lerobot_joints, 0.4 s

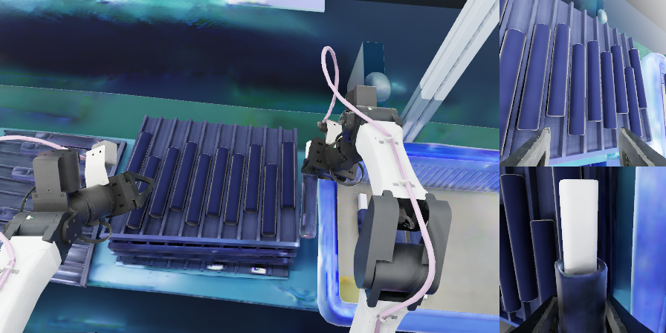R joints 1 121 96 -60 -22 4, 423 -157 247, 8 39 -92, -2 -92 -39, 31. L joints 7 68 41 -22 30 -20, 317 183 319, 62 -43 -65, 5 -81 59, 46. Camera 8 -46 1051, 46 3 -89, 10 -100 2
{"right_j1.pos": 0.9, "right_j2.pos": 120.7, "right_j3.pos": 95.9, "right_j4.pos": -59.8, "right_j5.pos": -22.4, "right_j6.pos": 4.2, "right_grip.pos": 35, "left_j1.pos": 6.7, "left_j2.pos": 67.7, "left_j3.pos": 40.6, "left_j4.pos": -21.9, "left_j5.pos": 30.0, "left_j6.pos": -20.5, "left_grip.pos": 51}

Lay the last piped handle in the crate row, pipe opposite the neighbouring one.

{"right_j1.pos": -6.2, "right_j2.pos": 118.8, "right_j3.pos": 93.3, "right_j4.pos": -61.1, "right_j5.pos": -17.8, "right_j6.pos": -5.4, "right_grip.pos": 0, "left_j1.pos": 6.8, "left_j2.pos": 66.8, "left_j3.pos": 42.0, "left_j4.pos": -22.6, "left_j5.pos": 31.5, "left_j6.pos": -19.4, "left_grip.pos": 51}
